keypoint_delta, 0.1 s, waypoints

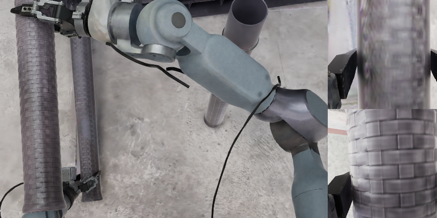R -271 698 442, -93 29 23, 33 93 15, 72. L -252 1401 267, 31 74 59, 92 -40 2, 67. Camera 1452, 0 94 34, 100 0 0

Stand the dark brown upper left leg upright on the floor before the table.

R500503497513520503478445491 L501500500461517501536484501
